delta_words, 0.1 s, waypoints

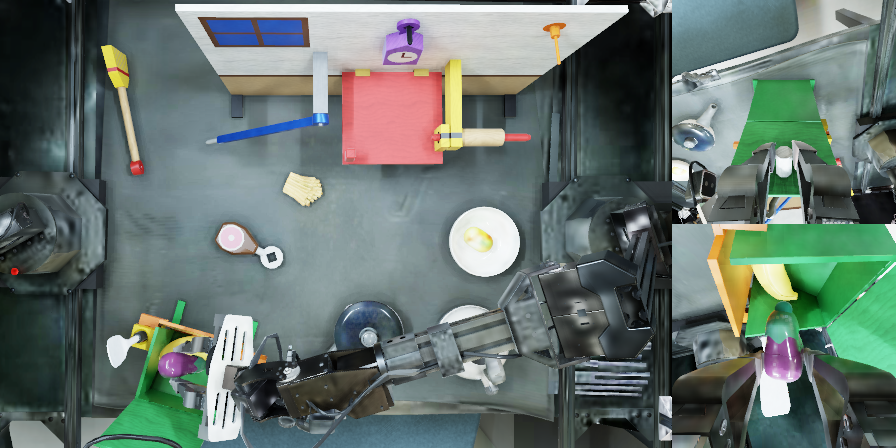R -200 682 -180, -75 66 -5, -11 -20 -97, 32. L -232 643 -300, 10 92 37, -96 0 27, 16. Camera 868, 2 100 2, 100 -2 0

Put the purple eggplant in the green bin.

R left 11 up 19 near 15 tipnear 1 ccw 2 tipleft 4 close 32 L left 1 down 1 away 1 tipaway 0 close 2
